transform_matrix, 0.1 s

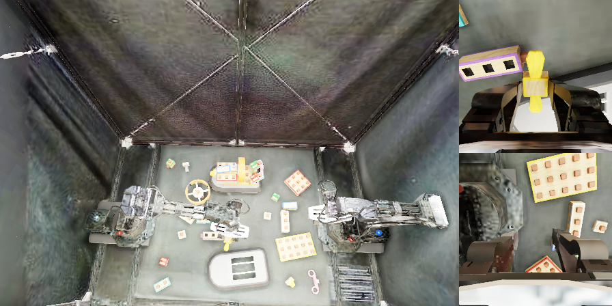R 1 -335 197, -1 0 -100, 0 100 0, 45. L -60 32 80, -18 4 -98, -19 -98 -1, 31. Camera -219 19 1228, 44 2 -90, 3 -100 0
right matrix: -1.000 0.000 -0.010 0.001 0.000 1.000 -0.002 -0.335 0.010 -0.002 -1.000 0.197; gripper: 0.045
left matrix: 0.966 -0.186 -0.177 -0.060 -0.182 -0.983 0.039 0.032 -0.181 -0.005 -0.983 0.080; gripper: 0.031

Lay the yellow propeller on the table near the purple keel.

right matrix: -1.000 0.000 -0.012 0.001 0.000 1.000 -0.001 -0.334 0.012 -0.001 -1.000 0.197; gripper: 0.046
left matrix: 0.979 -0.092 -0.180 -0.034 -0.092 -0.996 0.012 0.005 -0.181 0.005 -0.984 0.077; gripper: 0.000
